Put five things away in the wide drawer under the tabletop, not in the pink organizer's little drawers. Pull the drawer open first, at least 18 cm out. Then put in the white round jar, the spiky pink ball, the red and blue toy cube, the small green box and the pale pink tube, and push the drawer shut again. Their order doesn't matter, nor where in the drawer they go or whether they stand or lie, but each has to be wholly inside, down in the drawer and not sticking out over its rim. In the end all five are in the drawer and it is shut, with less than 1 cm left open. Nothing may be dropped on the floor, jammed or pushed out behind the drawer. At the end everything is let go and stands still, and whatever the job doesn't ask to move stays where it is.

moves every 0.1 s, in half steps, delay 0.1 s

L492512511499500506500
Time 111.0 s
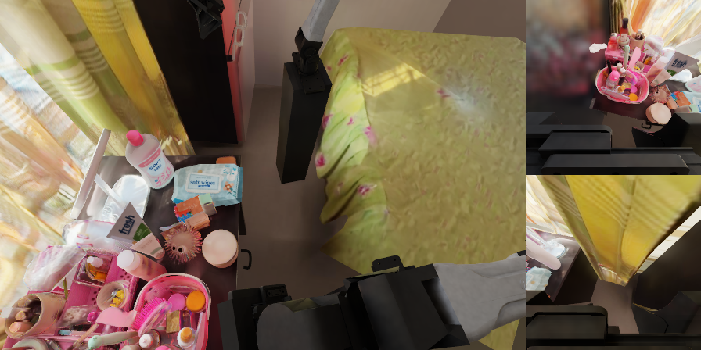C562 R456626433429569484478500598074 L495630246431571485479500598074

L486524522498498512500
L486550540499500514500
L495578550500500510500
L498580542
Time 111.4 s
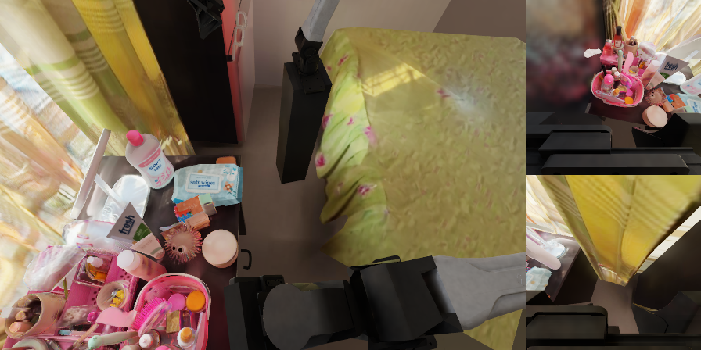C562 R456626433429569484478500598074 L493634252425565487483499598074

L496576540501498506500
L494570540500500512500
L496572542500502512500
L499578547502502513500
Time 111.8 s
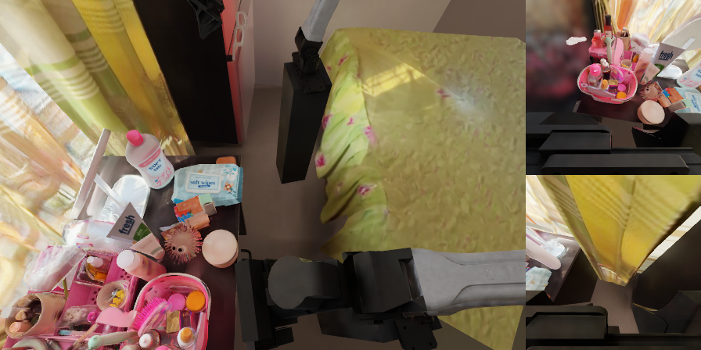C562 R456626433429569484478500598074 L493644259423563490486499599074

L497576548501504515500
L497574546501504516500
L498572544503502519500
L495570546502502521500
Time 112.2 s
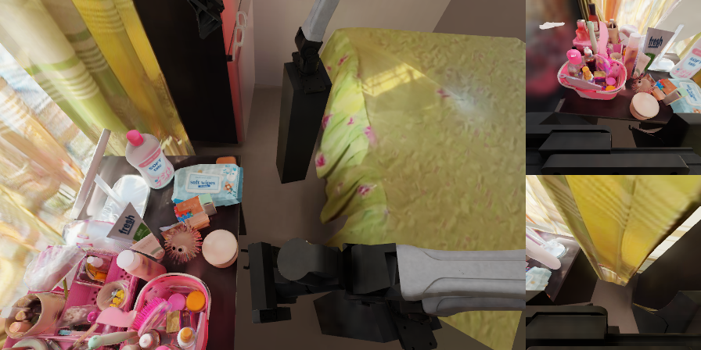C562 R456626433429569484478500598074 L494656269419558495493498600074

L496570544503500519500
L498578544504500513500
L500586541504498511500
L505590540504496509500
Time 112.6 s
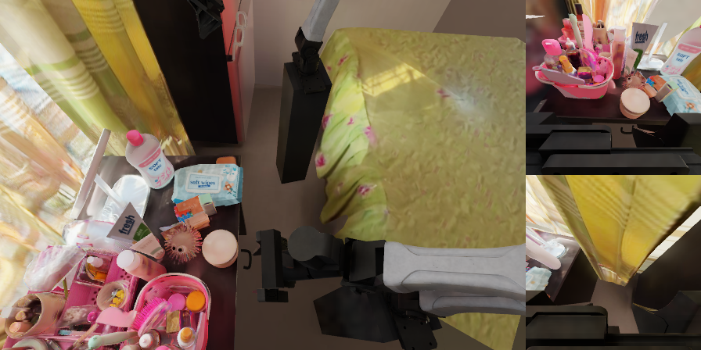C562 R456626433429569484478500598074 L493666278414551500498496600074

L507592540503496505500
L505588538501496504500
L505584536502496502500
L506562520502494502500
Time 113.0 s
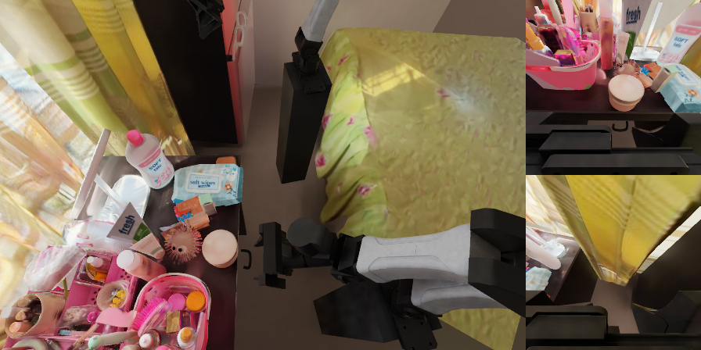C562 R456626433429569484478500598074 L494679286414550502500496600074

L506566513500494500500
L502574513498496498500
L505588515495498493500
L500582512494500491500
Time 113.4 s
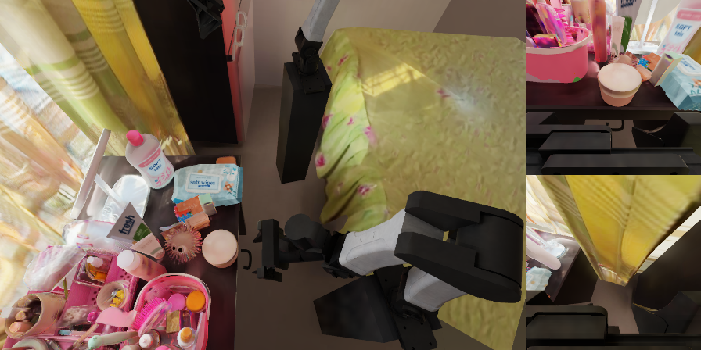C562 R456626433429569484478500598074 L494691289415552502501497600074

L484558511497498495500
L476542510498498500500
L482540507
L492542498497498495500
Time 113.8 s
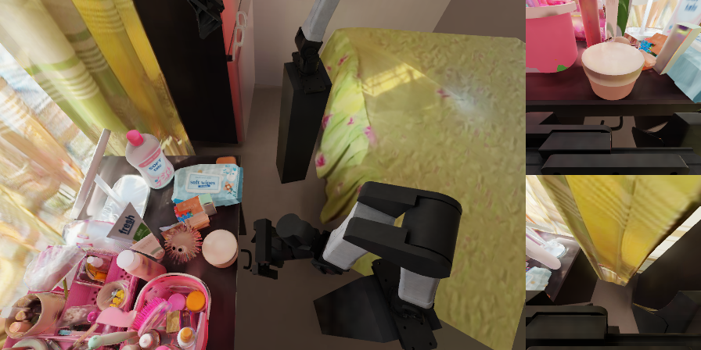C562 R456626433429569484478500598074 L490696292415553503502498600074

L497542493495498493500
L498538491496498491500
L500538492496498491500
L502540488494498491500
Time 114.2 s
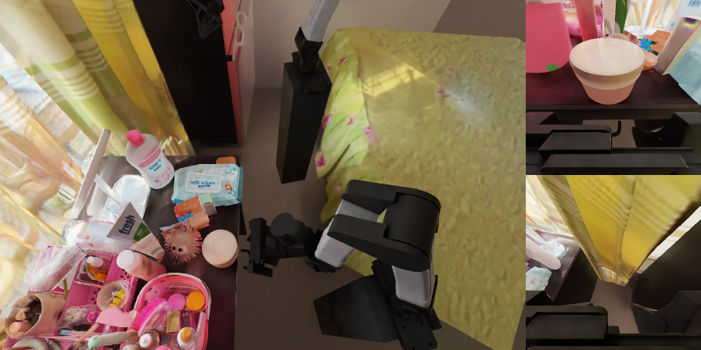C562 R456626433429569484478500598074 L487698294415552503502497600074

L505546485494498489500
L507546483494498489500
L509540483494498489500
L513534484494498491500
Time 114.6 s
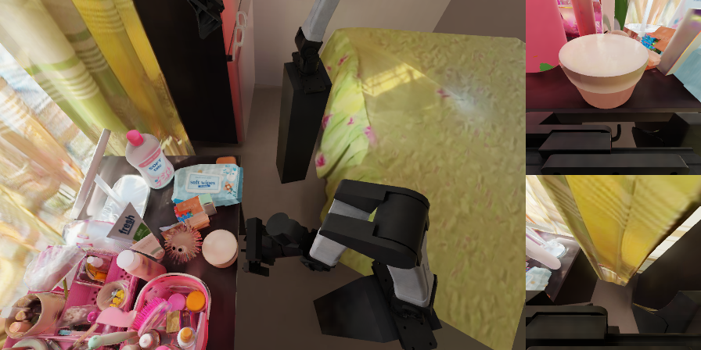C562 R456626433429569484478500598074 L486700294415553502501498600074

L515530485494500491500
L518532483494500491500
L519532483494500489500
L518532483494500491500
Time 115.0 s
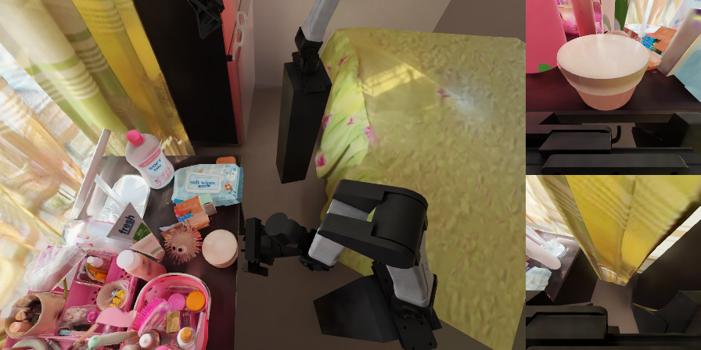C562 R456626433429569484478500598074 L485701294415553502501498600074

L517530485496500491500
L516522491495500493500
L511510496
L509504498
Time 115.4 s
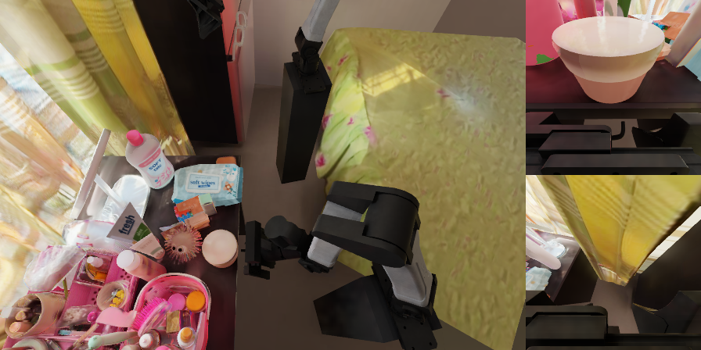C562 R456626433429569484478500598074 L486704292417556500500500600074

L507504497
L507504497
L506504499
L506502499
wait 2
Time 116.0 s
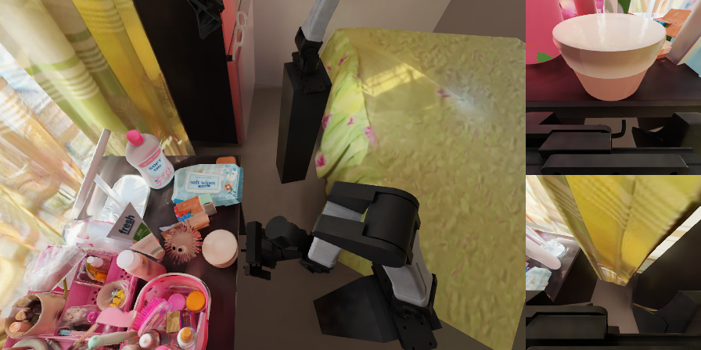C562 R455626433429568484478500598074 L487704292417556500500500600074

hold
hold
L500500502500500500460
L500500500500500500460
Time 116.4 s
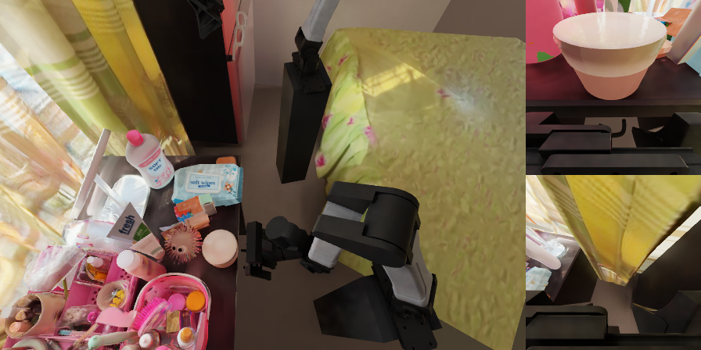C562 R455626433429568484478500598074 L487704292417556500500501600061

L500500500500500500460
L499500504502500498460
L499500504502500498460
L499500504502500498460
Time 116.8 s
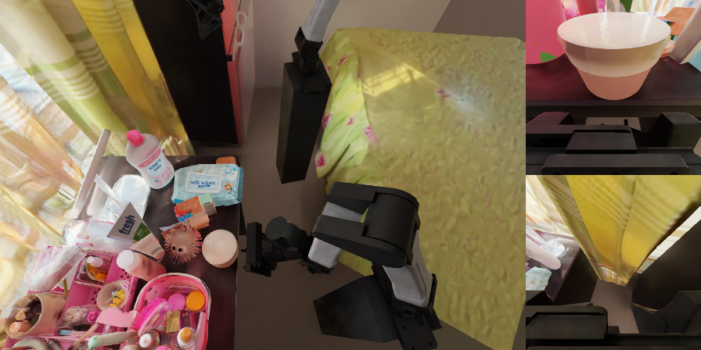C562 R455626433429568484478500598074 L487704291417556499500502600053

L529504499503498493490
L558508495503496486490
L558510495503496486490
L576510494504494480490
L587512494502494478490
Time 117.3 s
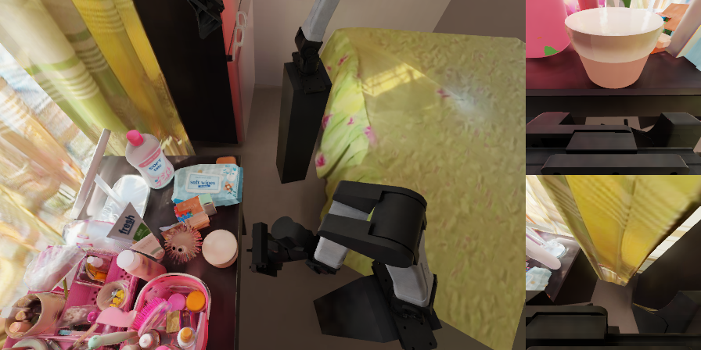C562 R455626433429568484478500598074 L493704291419558499500501600052

L595514492503492476490
L603516491501492474490
L604516489501490474490
L611518487499490473490
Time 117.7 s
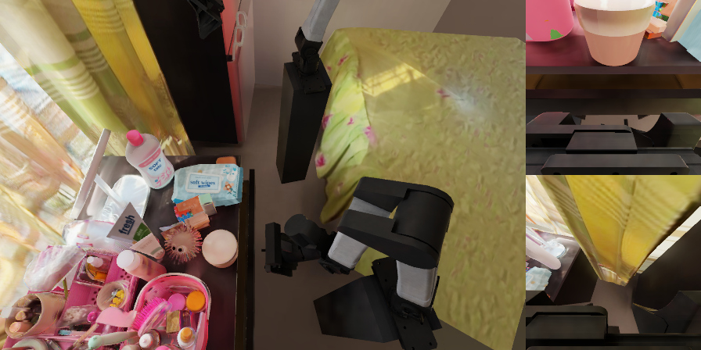C562 R455626433429568484478500598074 L505704291424565500500500600052

L613518485499490473490
L615518483497488473490
L614518481495488471490
L616518479495488471490
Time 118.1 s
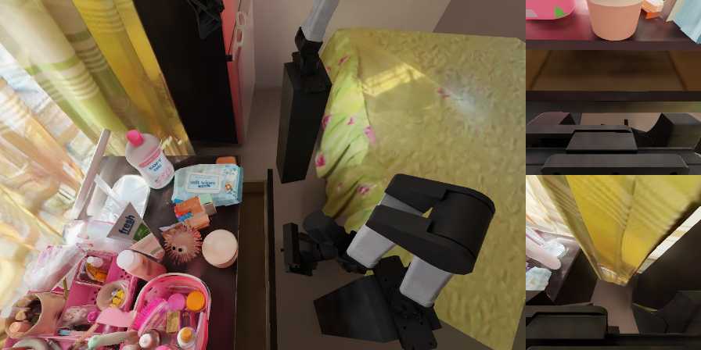C562 R455626433429568484478500598074 L519704291430571500500500600052

L616516478495488473490
L610516476495488475490
L580514477496488479490
L567514478496488481490
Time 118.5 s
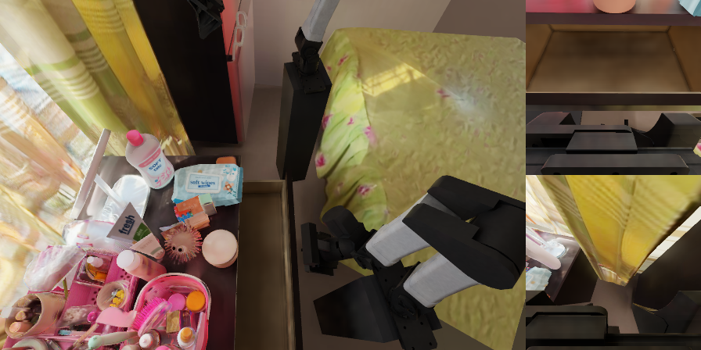C562 R455626433429568484478500598074 L531704291435576499499500600052

L563512480495490483490
L567510480495492483490
L563510481497492483490
L550510481497492485490
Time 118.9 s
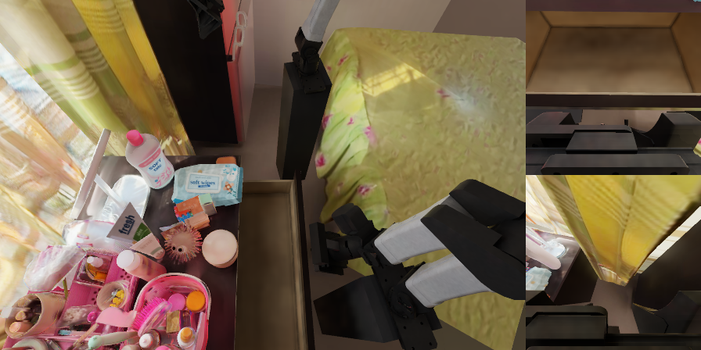C562 R455626433429568484478500598074 L538704291438579499499501600052

L542508484496494487490
L537506487498496489490
L539506489498496489490
L536506491500498490490
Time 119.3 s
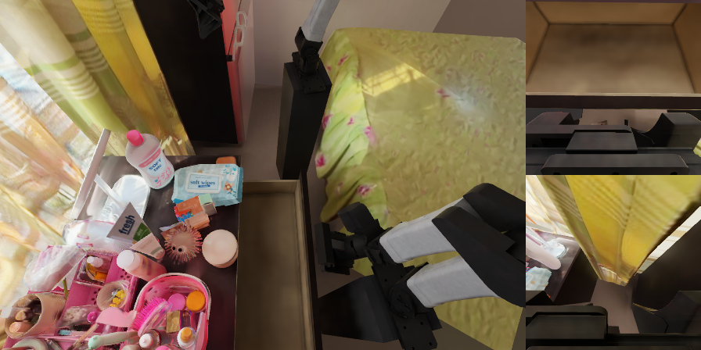C562 R455626433429568484478500598074 L542704291440580499499501600052

L530506492500498492490
L523504494499500494490
L521502498499502494490
L519502497499502494514
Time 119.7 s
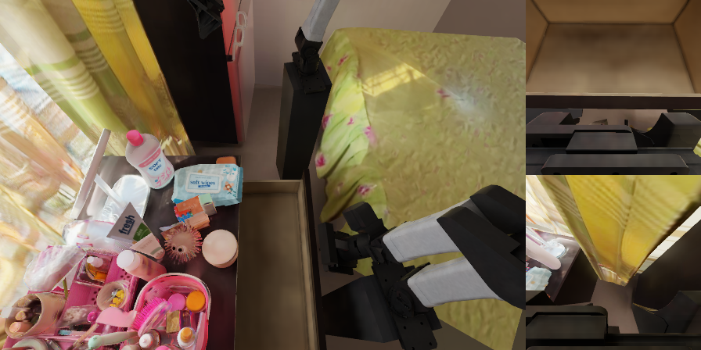C562 R455626433429568484478500598074 L544705291441580499499501600052

L517502497499502494512
L515502497499502494512
L511502496
L509502494
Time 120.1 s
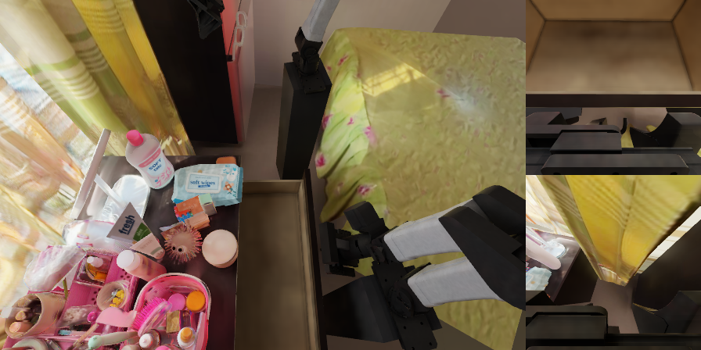C562 R455626433429568484478500598074 L545705292442581500500500600065

L509500494
L507500493
L505502493
L503502493
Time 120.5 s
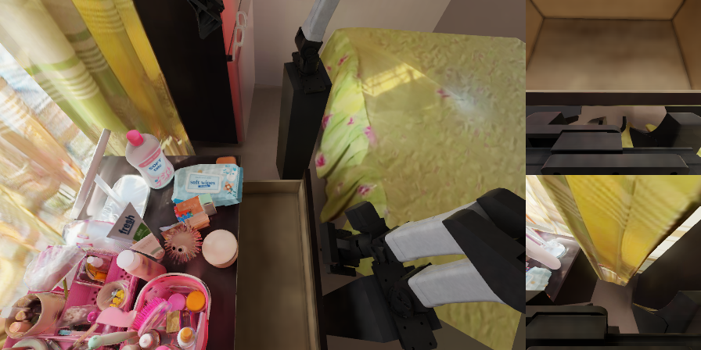C562 R455626433429568484478500598074 L546704292443582500500499600064

L503502493
L503502493
L503504493
L503502493
L503502493
L503502493
L501502494
L501502494
L501502494
L501502494
L501502496
L501502496
L501502496
L501502496
L501502496
L501502496
L503502496
L519474467485500493500
L534444439472500486500
L517408454477504492500
L501394465480508498500
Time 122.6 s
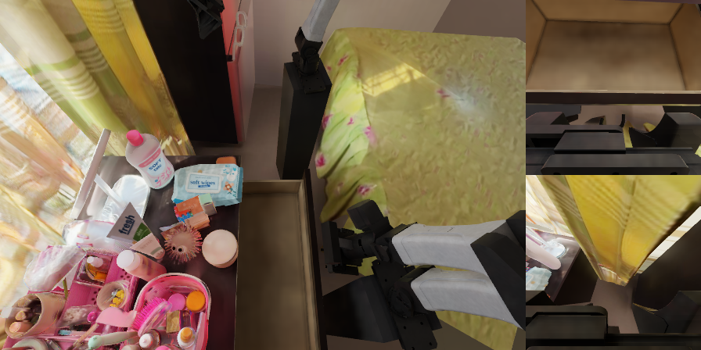C562 R455626433429568484478500598074 L547699292444583501499498600062

L471392482485510505512
L435382512497510516511
L406392535510510524505
L394406545515510529500
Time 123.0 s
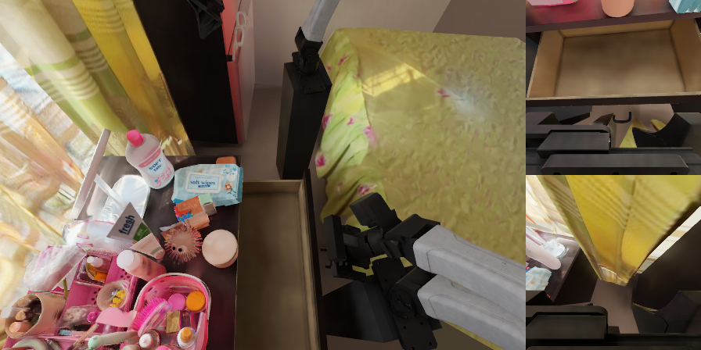C562 R455626433429568484478500598074 L545685287445583495502508600075

L391422546517512530500
L402430555521512528500
L386428564524512533500
L373428565525510537500
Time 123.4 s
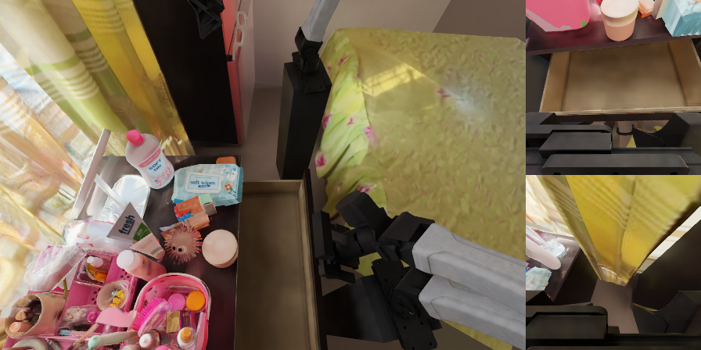C562 R455626433429568484478500598074 L536680285442581494504511599074

L386432562526508535500
L378428562525508539500
L391428560525508537500
L373428557525506539500
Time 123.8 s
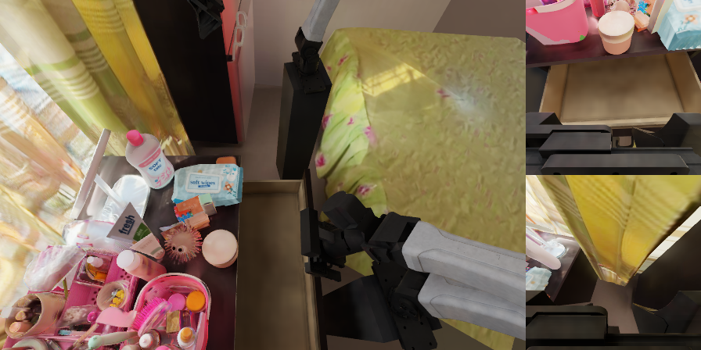C562 R455626433429568484478500598074 L527679286439579495505510599074

L359426554524506543500
L376428552523506541500
L370424552522506543500
L382424551523506541500
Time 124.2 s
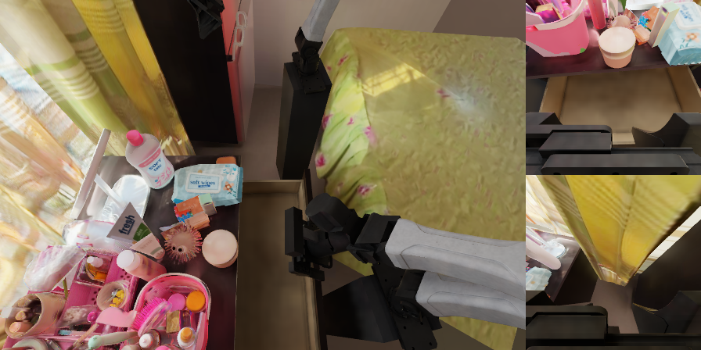C562 R455626433429568484478500598074 L519678287435576496505509599074

L367426548523504541500
L363428543523502541500
L380430542521502539500
L384428543521504539500
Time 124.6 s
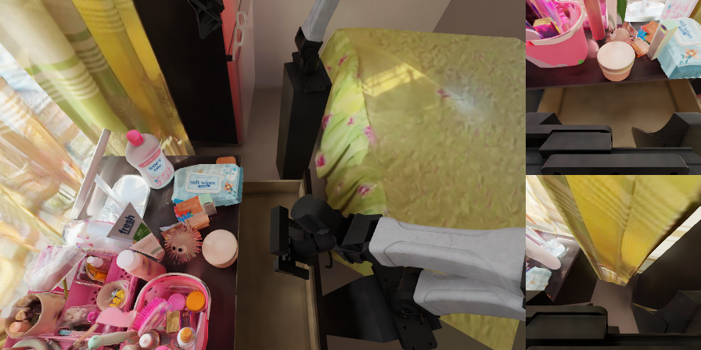C562 R455626433429568484478500598074 L508678288432574497504507600074

L390428540519504538500
L389436536518502534500
L396440531516500534500
L403442530514500531500
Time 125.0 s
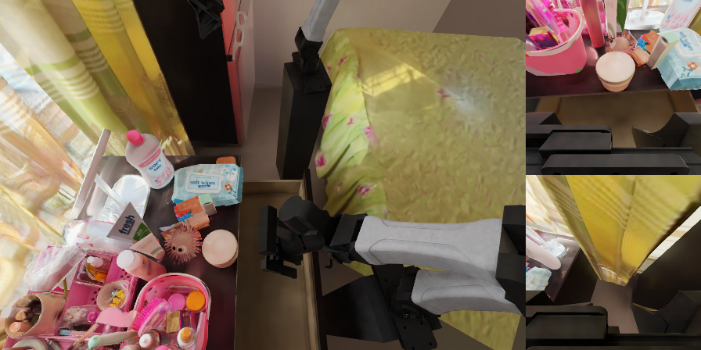C562 R455626433429568484478500598074 L502678288431572499504506600074

L409442529514500531500
L411442528515500529500
L412442526515500529500
L412444526515500529500
